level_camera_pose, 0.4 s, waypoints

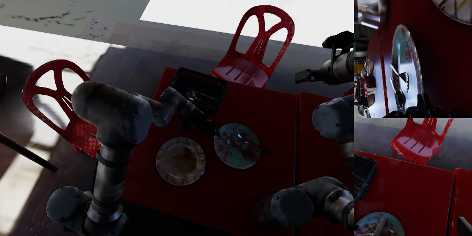R 452 585 475, 2 89 46, 100 -1 -3, 87. L 189 961 455, 77 44 -45, -38 90 22, 4. Camera 997, 0 87 49, 100 0 0
R613646369502589546600499497087 L547740364577544455462590522004

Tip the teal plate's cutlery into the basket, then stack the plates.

L547726364578526443479597515000
